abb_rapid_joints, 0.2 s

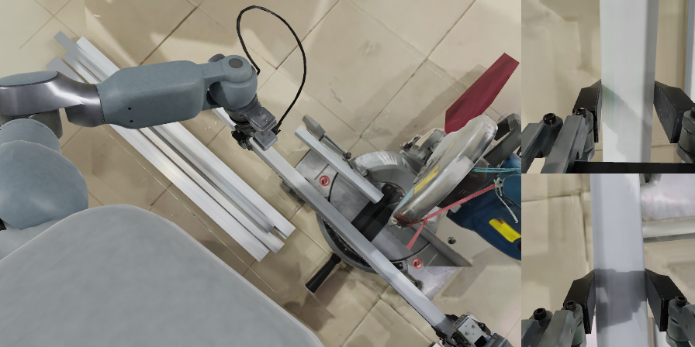R joints -74 28 9 76 -2 12 -55, 261 -426 90, 5 40 -92, 99 -13 0, 38. L joints 47 -48 17 -89 28 22 66, 345 179 90, -3 -20 -98, -99 14 0, 38. Camera 118 -6 1197, 15 12 -98, 61 -80 0
T_ROB_R: MoveAbsJ [-74.2,27.6,9.5,75.6,-2.2,12.4,-54.7], vmax, fine, tool0;
T_ROB_R: g_MoveTo 38.4;
T_ROB_L: MoveAbsJ [46.6,-48.3,17.1,-89.4,28.1,21.5,66.3], vmax, fine, tool0;
T_ROB_L: g_MoveTo 38.3;

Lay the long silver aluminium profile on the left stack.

T_ROB_R: MoveAbsJ [-75.9,26.0,10.5,77.7,-0.8,11.5,-54.6], vmax, fine, tool0;
T_ROB_R: g_MoveTo 0.0;
T_ROB_L: MoveAbsJ [46.5,-47.4,16.6,-91.3,27.8,22.4,67.4], vmax, fine, tool0;
T_ROB_L: g_MoveTo 0.0;
